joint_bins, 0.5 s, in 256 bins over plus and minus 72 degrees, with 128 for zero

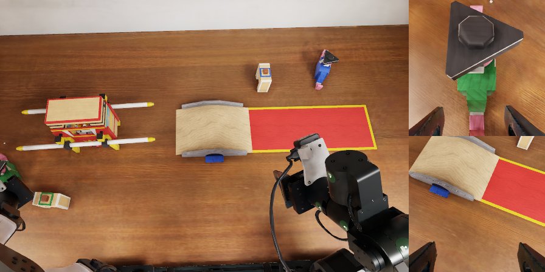R joints 23 41 42 -48 0 0, 215 -158 207, 62 26 -74, 38 -92 -1, 65. L joints 55 91 31 12 13 14, 232 524 45, 54 40 -74, 60 -80 0, 49. Camera 66 30 793, 36 -1 -93, -3 -100 0

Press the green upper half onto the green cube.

128 128 128 128 128 128 179 125 138 131 136 126 126 137
